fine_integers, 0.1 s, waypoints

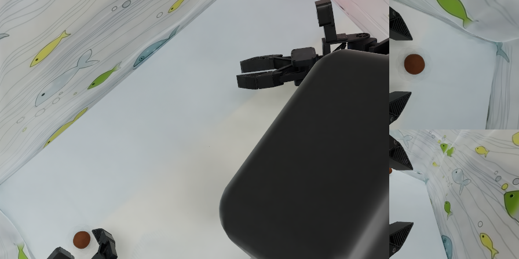R 247 -193 195, 69 68 -26, 25 -56 -79, 78. L 260 312 73, 53 2 -85, 5 -100 0, 78. Camera 147 65 1111, 10 -11 -99, -75 -66 0
24724,-19264,19510,-19404,1753,-9623,7841,26025,31195,7340,-30094,-715,-8674,7767

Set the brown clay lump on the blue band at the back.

24738,-19271,19506,-19388,1708,-9598,7787,25754,31385,7358,-30157,-666,-8625,7771
